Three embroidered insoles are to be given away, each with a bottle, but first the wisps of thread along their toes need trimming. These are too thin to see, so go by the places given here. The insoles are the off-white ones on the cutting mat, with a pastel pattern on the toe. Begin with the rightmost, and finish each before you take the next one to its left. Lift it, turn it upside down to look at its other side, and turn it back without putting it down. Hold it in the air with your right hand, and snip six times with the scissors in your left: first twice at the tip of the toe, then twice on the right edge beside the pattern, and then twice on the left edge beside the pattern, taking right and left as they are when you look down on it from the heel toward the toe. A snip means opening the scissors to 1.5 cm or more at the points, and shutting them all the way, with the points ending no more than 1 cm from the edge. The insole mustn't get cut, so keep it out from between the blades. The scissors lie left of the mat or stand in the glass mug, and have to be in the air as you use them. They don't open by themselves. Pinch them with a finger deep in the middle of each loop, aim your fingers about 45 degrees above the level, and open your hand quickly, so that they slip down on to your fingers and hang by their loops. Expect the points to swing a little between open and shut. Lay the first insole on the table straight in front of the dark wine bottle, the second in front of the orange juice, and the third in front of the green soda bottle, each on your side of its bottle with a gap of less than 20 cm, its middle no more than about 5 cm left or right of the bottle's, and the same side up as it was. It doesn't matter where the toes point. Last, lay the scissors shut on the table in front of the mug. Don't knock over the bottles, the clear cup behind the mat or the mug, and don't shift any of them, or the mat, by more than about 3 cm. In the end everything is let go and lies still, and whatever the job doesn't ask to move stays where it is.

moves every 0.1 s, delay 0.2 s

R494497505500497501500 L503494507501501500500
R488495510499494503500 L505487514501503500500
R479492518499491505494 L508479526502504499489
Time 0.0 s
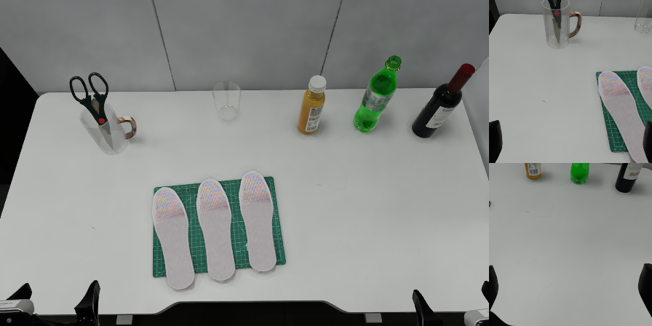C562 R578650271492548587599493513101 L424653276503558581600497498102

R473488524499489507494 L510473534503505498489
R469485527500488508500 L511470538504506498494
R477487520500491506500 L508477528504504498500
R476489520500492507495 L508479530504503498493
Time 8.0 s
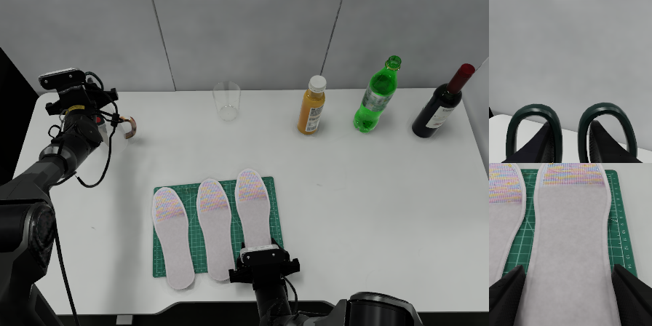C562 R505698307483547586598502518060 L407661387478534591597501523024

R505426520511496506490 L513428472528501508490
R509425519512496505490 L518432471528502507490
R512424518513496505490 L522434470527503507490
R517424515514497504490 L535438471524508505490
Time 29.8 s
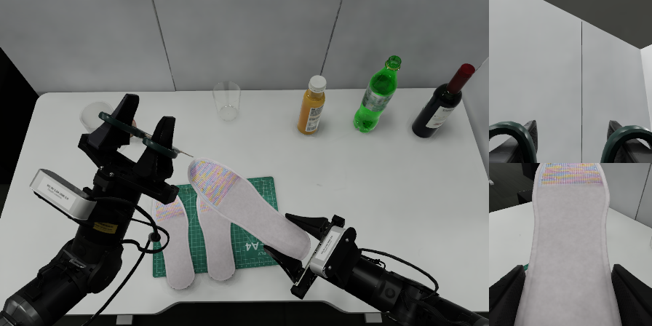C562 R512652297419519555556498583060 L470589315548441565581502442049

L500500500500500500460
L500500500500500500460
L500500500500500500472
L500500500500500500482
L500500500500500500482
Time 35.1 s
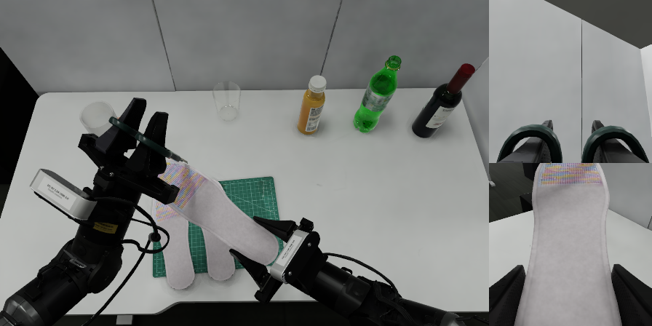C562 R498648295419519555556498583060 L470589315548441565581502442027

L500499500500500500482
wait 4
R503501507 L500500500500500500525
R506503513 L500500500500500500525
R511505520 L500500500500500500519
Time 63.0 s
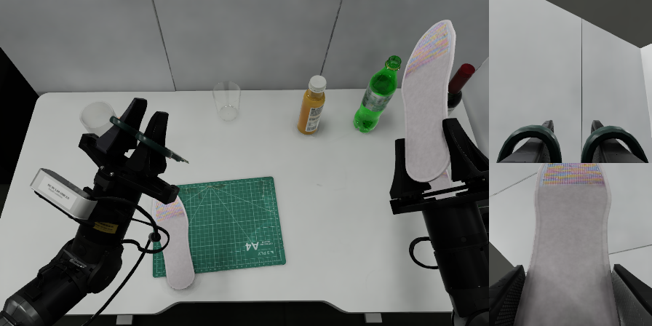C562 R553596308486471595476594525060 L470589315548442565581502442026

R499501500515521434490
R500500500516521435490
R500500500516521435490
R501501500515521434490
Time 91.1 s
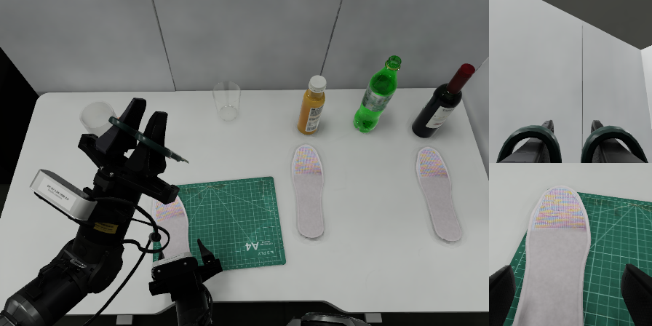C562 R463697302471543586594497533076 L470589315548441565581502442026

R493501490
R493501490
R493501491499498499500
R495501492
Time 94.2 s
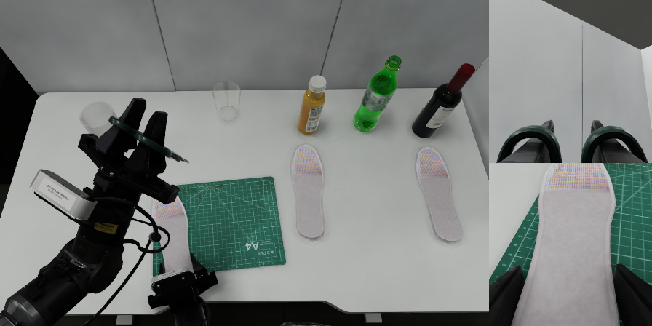C562 R460710298468542585593500536062 L470589315548441565581502442026

R502503499499500499460
R502503499499500499460
R501494500
R501485499
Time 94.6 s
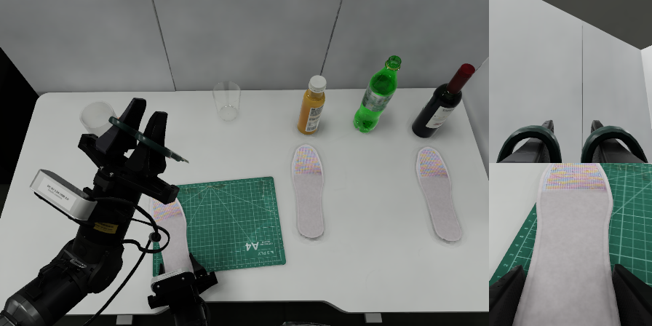C562 R459710298467541585593499536061 L470589315548441565581502442026

R505473508499502499490
R508461517500504500490
R512464530501507501490
R517472542502509501490
R521482546502510501490
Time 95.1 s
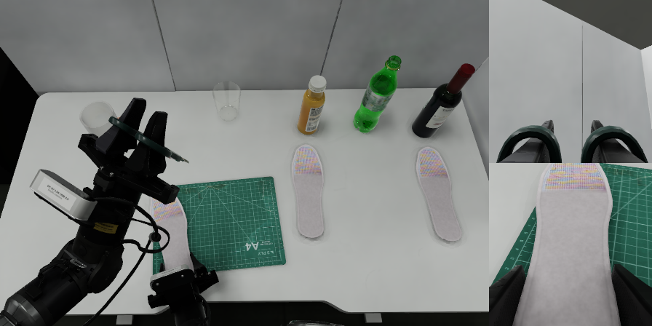C562 R461705299468544584593498536060 L470589315548441565581502442026

R523486546502511500490
R523486544502510501490
R523485544503510501490
R516485532503507501490
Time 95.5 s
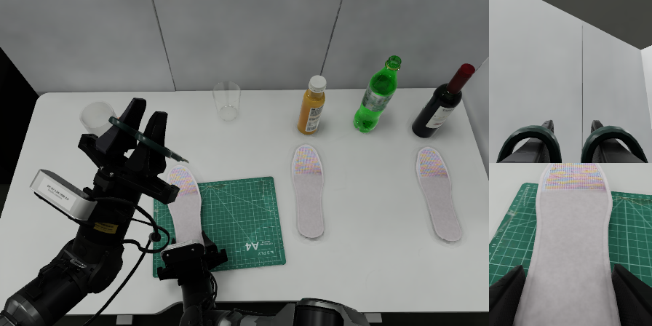C562 R468703313479545587597497525060 L470589315548441565581502442026

R517484532503507501490
R519484535503508501490
R524484540503509500490
R518484532503507500490
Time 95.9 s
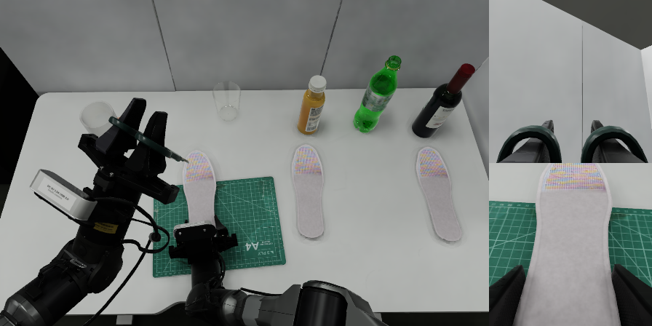C562 R474703320485545588598497518060 L470589315548441565581502442026

R519484531503507500490
R522484533503507501490
R526484538504509501490
R520483531504507501490
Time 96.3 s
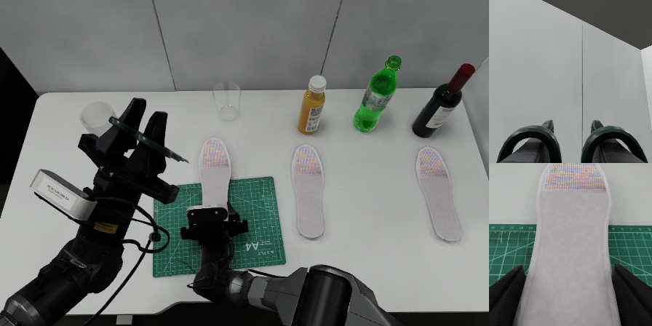C562 R482704330493545589599496510060 L470589315548441565581502442026

R522482530504507501490
R525482532504508501490
R528481534504508500490
R528466532505507501490
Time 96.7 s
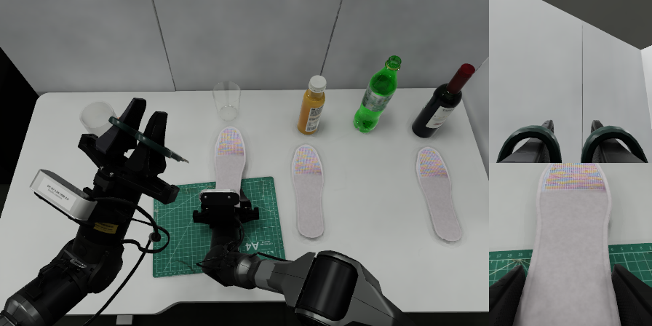C562 R489704338500545589600495503060 L470589315548441565581502442026

R524451527507504502490
R517433517509499503490
R512423510510496503490
R512418504511495503490
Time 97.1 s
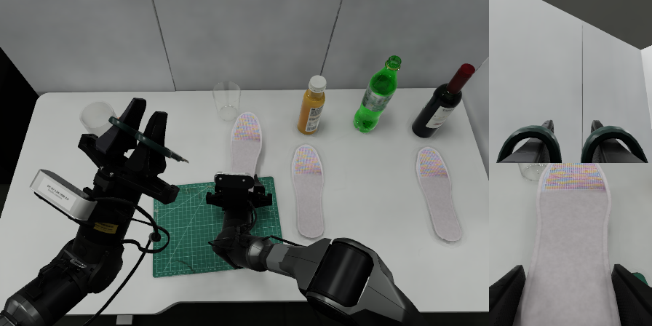C562 R498695345504542591600496497060 L470589315548441565581502442026

R513417501512495503490
R518419498512495503490
R521420496512495502490
R525421493513495502490
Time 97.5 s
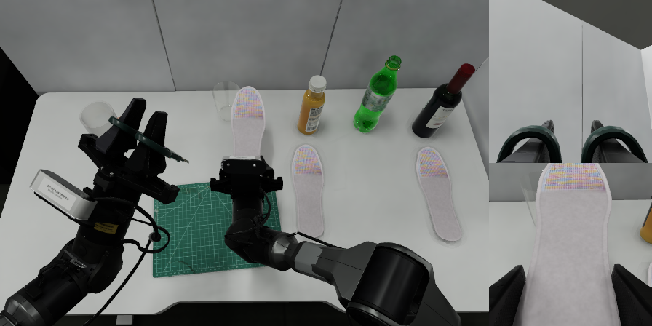C562 R500672344496533594600500504060 L470589315548441565581502442026

R527422491513496502490
R531425488513496502490
R533426487514496502490
R537429484514497502490
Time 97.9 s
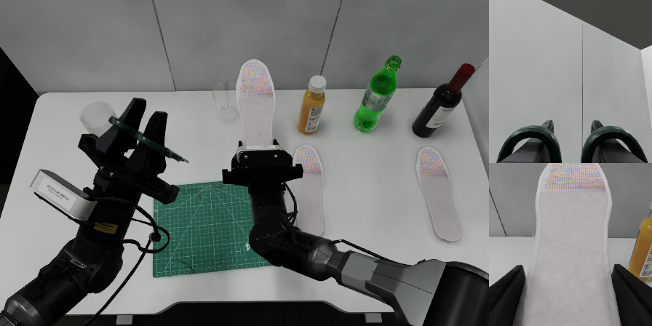C562 R507651340489523597599502511060 L470589315548441565581502442026

R539431482515497502490
R542434478515497502490
R544436476515498502490
R547440473516498501490
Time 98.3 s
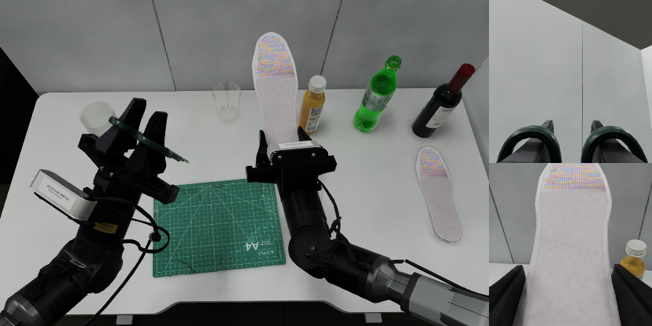C562 R517632334483510598598502517060 L470589315548441565581502442026

R550443472516499501490
R547452473515499501490
R542459475514500501490
R539465476513500501490
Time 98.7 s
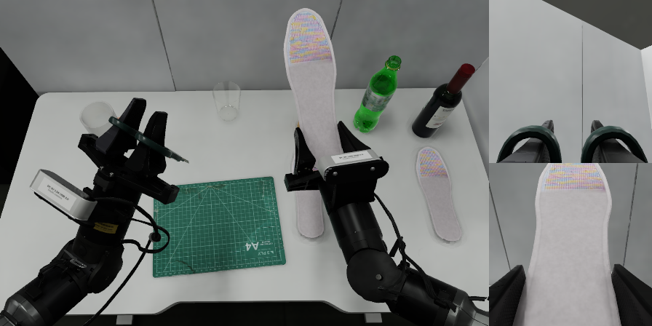C562 R531616324479496598598501521060 L470589315548441565581502442026

R528474484510501500490
R527477485510502500490
R526479485509502500490
R528478484509502501490
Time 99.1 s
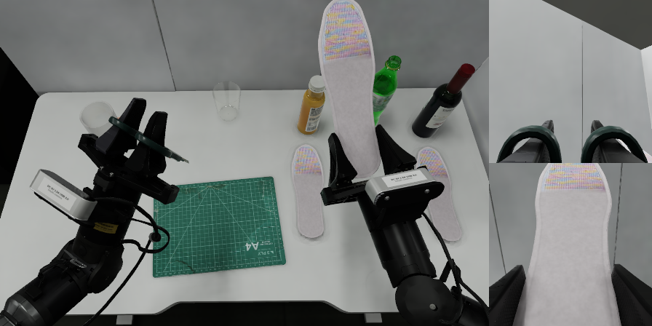C562 R539610317477487596597500523060 L470589315548441565581502442026

R526479486509502501490
R523481488508502501490
R518484491507502500490
R516486492506502500490
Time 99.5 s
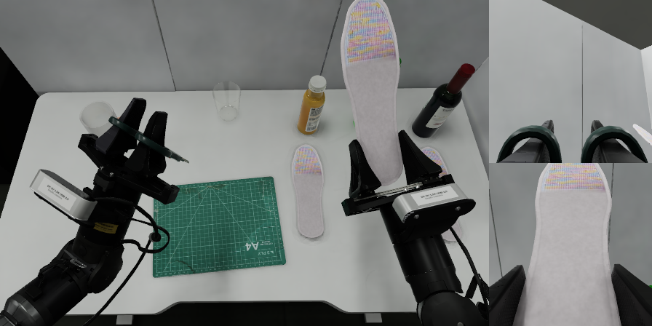C562 R545606313477480595597499523060 L470589315548441565581502442026

R515487493506502500490
R515487493505502500490
R515487493505502501490
R515487493505503501490
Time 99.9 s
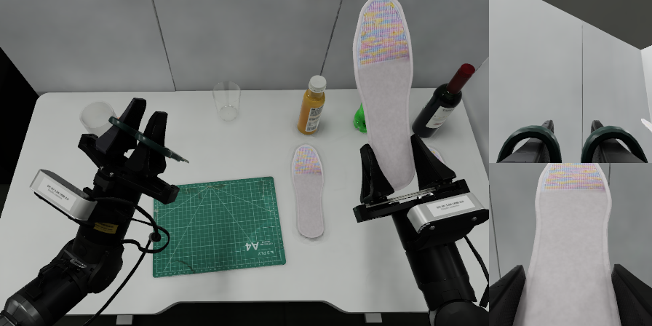C562 R547605311476478595597498524060 L470589315548441565581502442026

R515488493505503501490
R513489495499498522490
R512489497493493543490
R510489498488488560490
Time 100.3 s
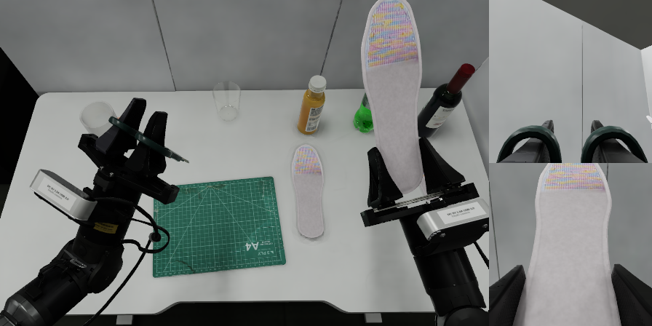C562 R549604309476476594597499524060 L470589315548441565581502442026

R509490498486487566490
R508490498486486567490
R508489498486487567490
R508489498486486567490
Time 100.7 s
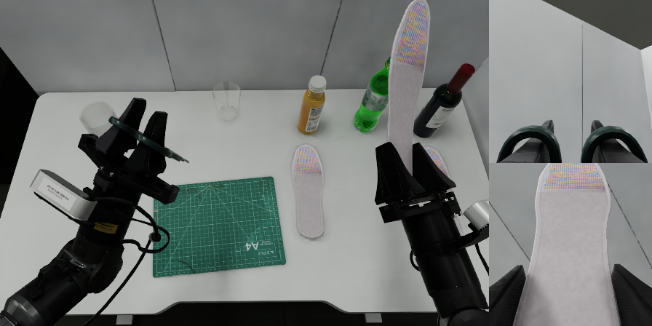C562 R550605309480476595569565531060 L470589315548441565581502442026

R508489498486486567490
R508489497486486567490
R508489498486486567490
R508489498486487567490
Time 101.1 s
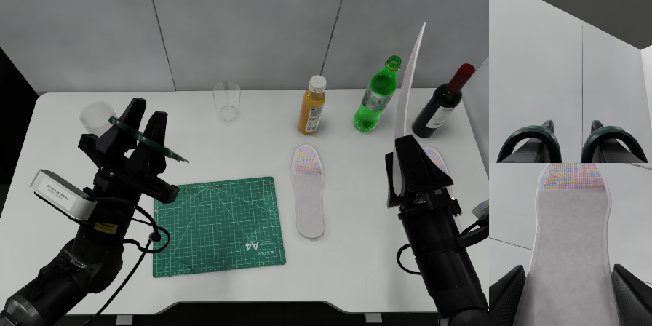C562 R549606309481480596500598521060 L470589315548441565581502442026

R508489498486486567490
R508489498486487567490
R509489498486487567490
R509489498486487567490
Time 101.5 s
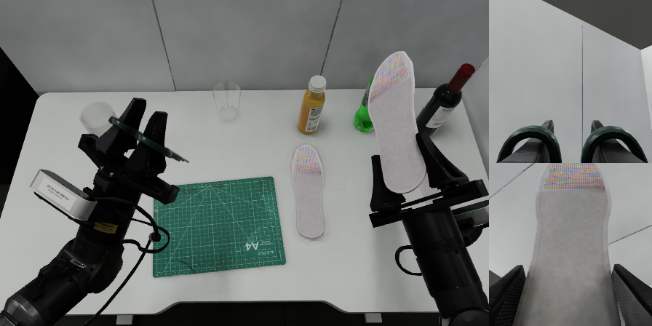C562 R548606309480483597431573499060 L470589315548441565581502442026

R509489498487487567490
R510488498492492546490
R511488498498498525490
R512488499502502509490
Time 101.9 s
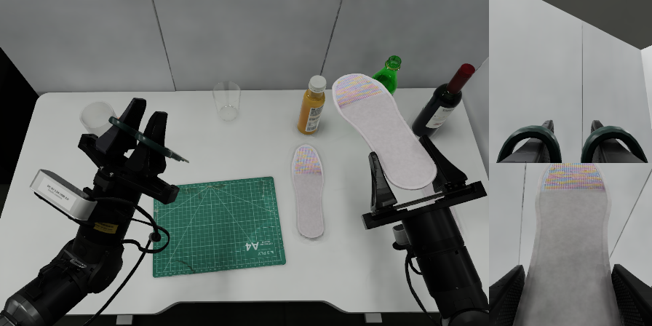C562 R547606309476486596403510478060 L470589315548441565581502442026

R511488499503503505490
R511488499503503503490
R511488498503503503490
R509490499503503502490
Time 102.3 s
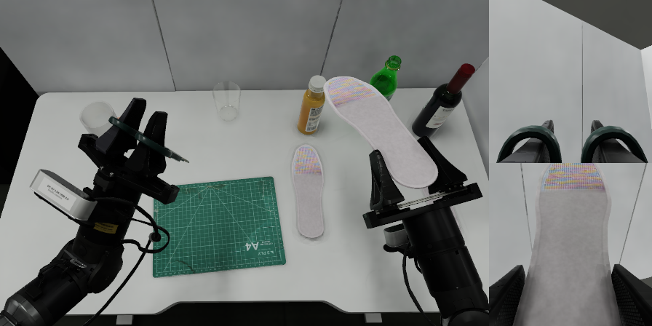C562 R547606309476485596403505477060 L470589315548441565581502442026

R507492499503502502490
R504494500
R502495500
R501498500
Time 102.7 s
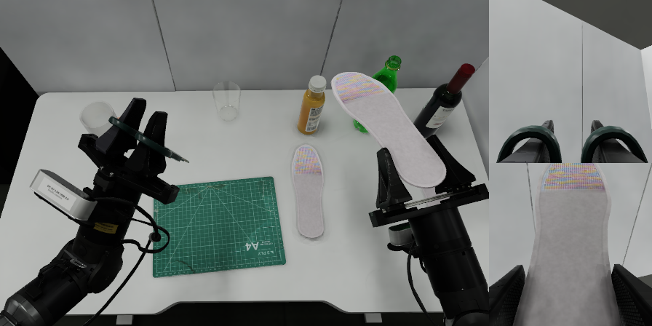C562 R549604308479482596402504479060 L470589315548441565581502442026

hold
hold
hold
hold
